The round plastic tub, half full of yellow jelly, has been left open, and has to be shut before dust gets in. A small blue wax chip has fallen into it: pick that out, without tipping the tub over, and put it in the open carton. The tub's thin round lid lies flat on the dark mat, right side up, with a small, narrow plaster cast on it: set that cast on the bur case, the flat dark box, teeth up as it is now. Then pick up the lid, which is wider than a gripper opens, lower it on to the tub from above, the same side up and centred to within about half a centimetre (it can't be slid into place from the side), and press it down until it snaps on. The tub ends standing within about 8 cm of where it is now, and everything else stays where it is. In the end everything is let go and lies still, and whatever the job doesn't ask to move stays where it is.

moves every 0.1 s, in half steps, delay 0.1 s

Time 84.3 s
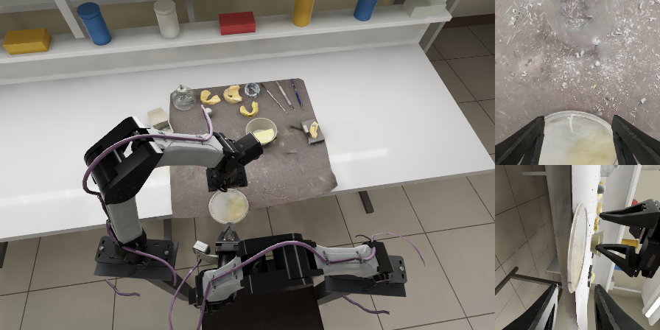C561 R489715316500521598498402521031 L487710350499599516598498517060

L483470467464506503500
L483488467473506503500
L488494475480504502500
L492496483487504501500
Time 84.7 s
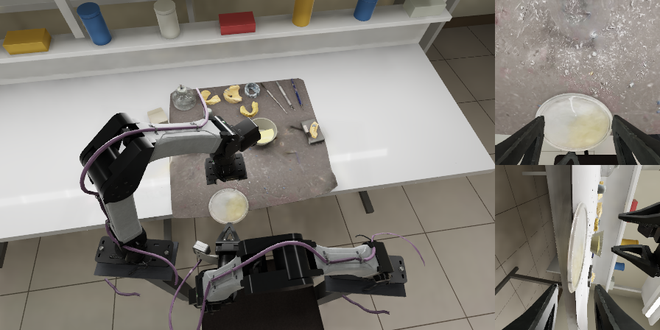C561 R489715316500521598498402521031 L486704347500600503599500516060

L495496488489502500500
L496496493492502500500
L499496496493502498500
hold
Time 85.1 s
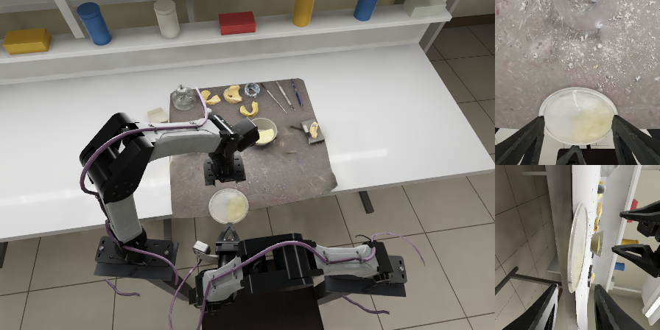C561 R489715316500521598498402521031 L486704346500600500599500516060

hold
hold
hold
hold
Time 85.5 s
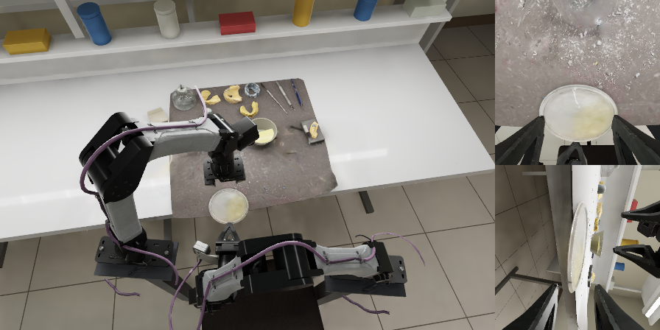C561 R489715316500521598498402521031 L486704346500600498599500515060

hold
R499504501 L500498503
R499508501 L500496503
R497516514 L499488501
R495520527 L497480500
R494516538 L501470504
R492508548 L502458509504502499500
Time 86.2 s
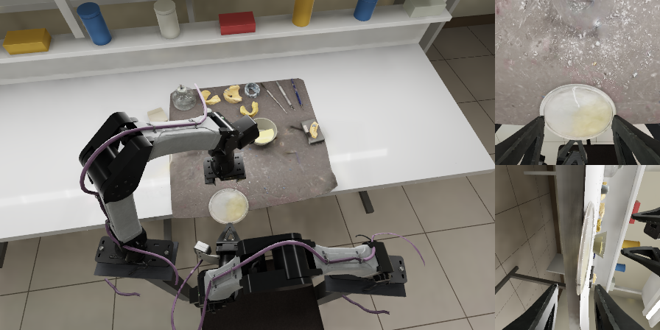C561 R490719318501522598496402522031 L486702346500600498599500515060

R487494542501498507500 L512448522507504499500
R475478531504498513500 L514446530509508498500
R465466518504496516500 L519442545511510498491
R464464511505496517500 L519446550510510499491
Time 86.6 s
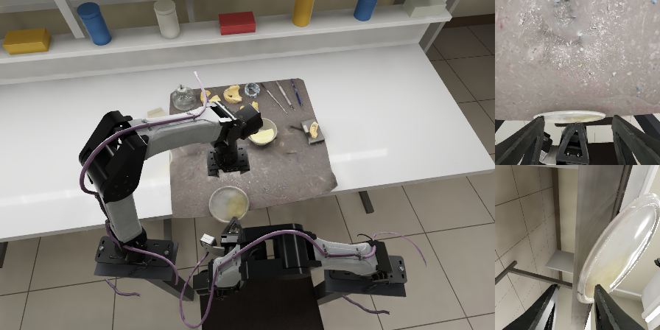C561 R492723323502523597492403523031 L490694350504600501599496513058

R473464509505498514469 L517454555508510503480
R478464509507500513469 L517462555507512505485
R483474511501502513485 L516466553508512506478
R497502514493506510495 L518468552508512506485
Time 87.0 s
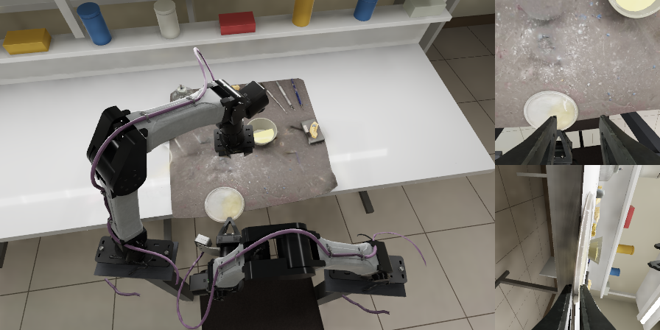C561 R489718323498517599494402517006 L496684360508599507599491508034

R497506508491504508500 L519474553507512505490
R497506503490504507500 L522482556507512505500
R497498500490504507496 L520494558507512505500
R499490499491504505496 L522500556508512503500
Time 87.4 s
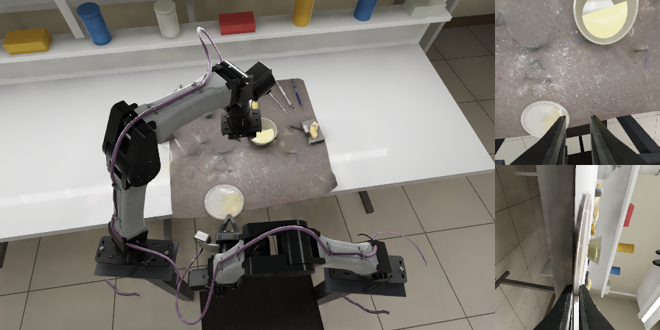C561 R488718325499516599496401516005 L501678369511599511599489503021

R499462499494504505496 L523506555508512503500
R500434500497506503496 L523508555510512502500
R500432500 L518510543508508503500
R502416511510508502496 L514512539507508502500
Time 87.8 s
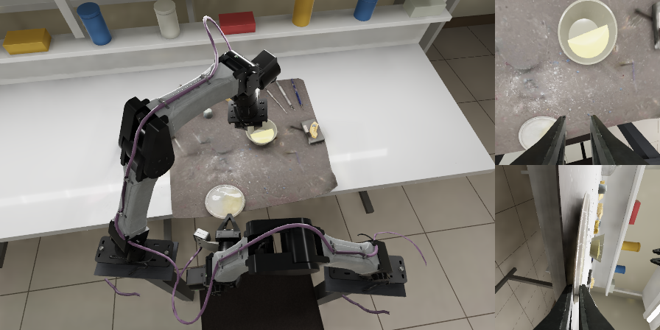C561 R489715325501522598498403522005 L505677377513598513599488497021

R509402522517510501497 L517510539507508502500
R513390529521512500497 L519510545508508500500
R521386543524510497497 L521510543508508500500
R525388553527508494497 L519512542506508500500
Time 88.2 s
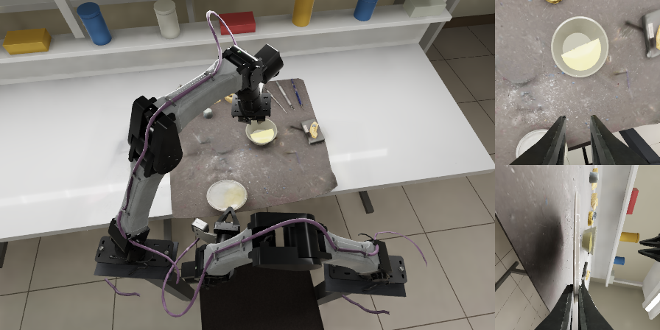C561 R491705329511522597502402522004 L508677383515598516599486492021

R526388563529506493497 L519512542506508500500
R509396551529500496497 L514512533506506500500
R505406558528494498497 L514514530506506500500
R504416564526488498497 L518512532504506499500
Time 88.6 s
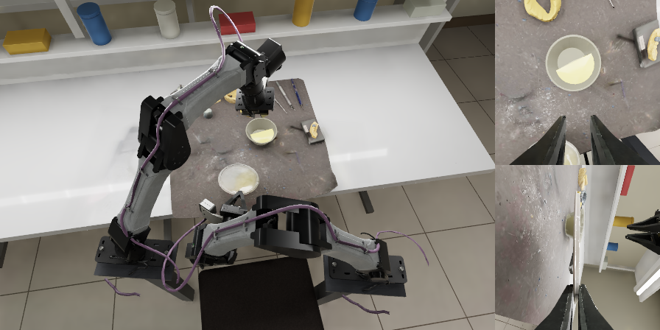C561 R497698338522518596501402518004 L510677388516597518598486489021

R509424575526488498497 L527510541506508497500
R505432588525488501497 L522514539506508497500
R493442590527490503497 L517518528504508499500
R500446595528492501497 L513516520503508500500
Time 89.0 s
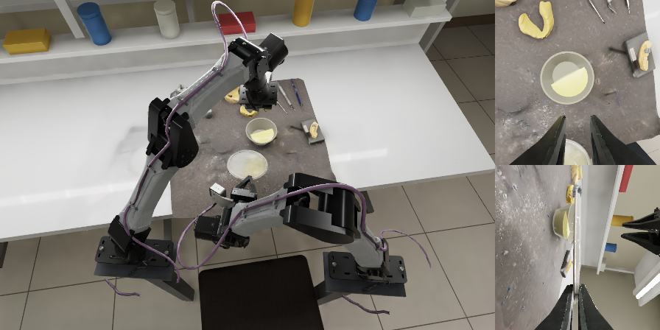C561 R503696348519519596499402520004 L513677394518596521598485486021

R518438606527494503497 L513512518501506499500
R534424623527500505497 L514512515
R545416632525502510497 L508516509500504500500
R539412608525502512497 L505516506
